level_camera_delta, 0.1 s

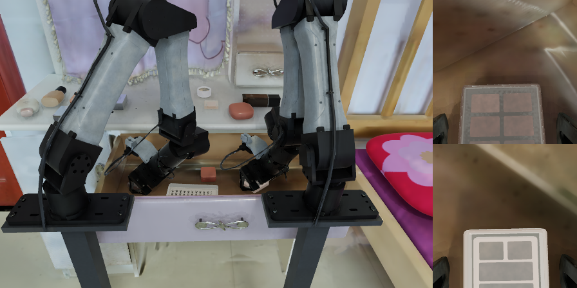R 121 546 656, -32 87 37, 77 1 64, 86. L -187 545 643, -58 76 28, 44 1 90, 81. Camera 413, 1 55 84, 100 -3 0

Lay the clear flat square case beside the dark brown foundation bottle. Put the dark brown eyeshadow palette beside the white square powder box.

R500500500500500500464 L500500500500500500465
